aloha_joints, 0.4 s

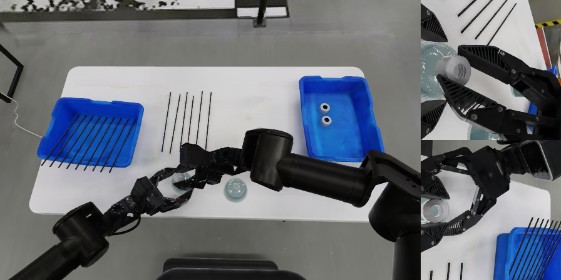R joints -59 -30 83 -106 -42 39 23, 352 128 79, -2 72 -70, 100 3 0, 34. L joints 13 55 -29 -115 30 8 -10, 360 117 22, 56 -67 -50, -77 -64 0, 80. Camera 151 -1 856, 39 4 -92, 3 -100 -3
[0.229, 0.966, -0.503, -2.009, 0.515, 0.140, -0.173, 0.78, -1.028, -0.529, 1.440, -1.855, -0.737, 0.679, 0.397, 0.33]

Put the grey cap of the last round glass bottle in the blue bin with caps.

[0.229, 0.966, -0.505, -2.010, 0.515, 0.145, -0.173, 0.58, -1.131, -0.428, 1.527, -1.589, -0.535, 0.385, 0.835, 0.19]
